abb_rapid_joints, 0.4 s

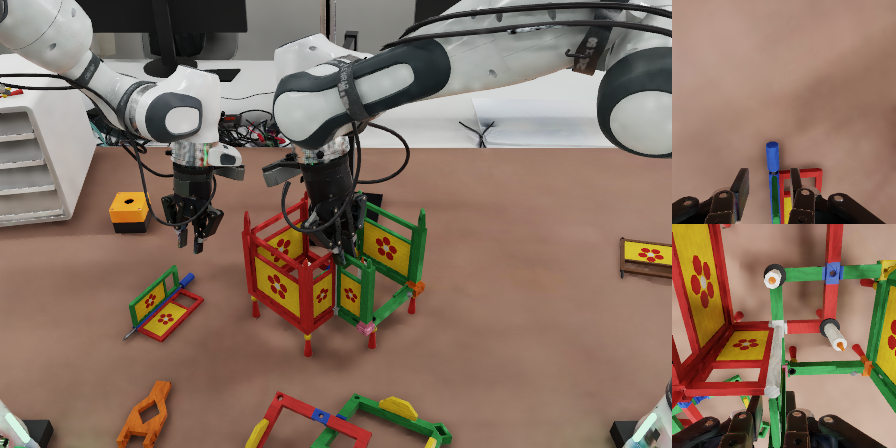R joints 94 25 -38 -101 20 104 2, 257 -24 203, -20 -20 -96, 72 -70 0, 19. L joints -4 23 -27 -121 13 126 -11, 433 285 84, -23 12 -97, -45 -89 0, 34. Camera -502 0 817, 81 -1 -59, 0 -100 1
T_ROB_R: MoveAbsJ [93.7,25.3,-38.2,-101.1,20.2,103.9,2.4], vmax, fine, tool0;
T_ROB_R: g_MoveTo 19.5;
T_ROB_L: MoveAbsJ [-4.0,23.4,-26.6,-120.9,12.5,125.9,-10.6], vmax, fine, tool0;
T_ROB_L: g_MoveTo 34.0;

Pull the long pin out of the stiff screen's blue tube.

T_ROB_R: MoveAbsJ [92.5,24.9,-38.7,-94.6,19.2,97.3,3.2], vmax, fine, tool0;
T_ROB_R: g_MoveTo 18.8;
T_ROB_L: MoveAbsJ [-4.6,26.3,-25.2,-122.6,14.5,130.2,-11.7], vmax, fine, tool0;
T_ROB_L: g_MoveTo 34.2;
